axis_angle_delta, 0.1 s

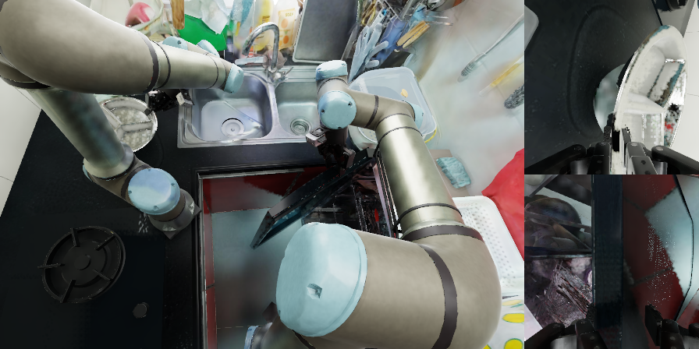R 443 -7 694, -13 -53 -84, 21 81 -55, 52. L 174 614 626, -74 29 -61, -61 10 79, 12. Camera -2 2 1373, 35 19 -92, 68 -73 10

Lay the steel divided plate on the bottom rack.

right position: 1.1 2.3 -0.1; rotation: 0.02 0.00 -1.00 10.6; gripper: 5.2
left rotation: 0.40 0.73 -0.55 0.1; gripper: 0.0
